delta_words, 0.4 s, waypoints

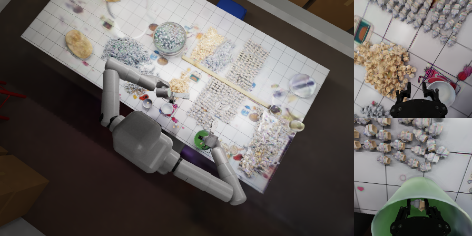R 197 1254 -2, -6 100 5, 88 7 -47, 33. L -25 1213 312, 25 96 10, -3 11 -99, 29. Camera 1303, 0 99 13, 100 0 0

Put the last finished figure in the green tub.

R down 2 near 1 tipaway 0 close 33 L right 11 down 8 near 63 tipnear 1 cw 6 tipleft 4 close 1
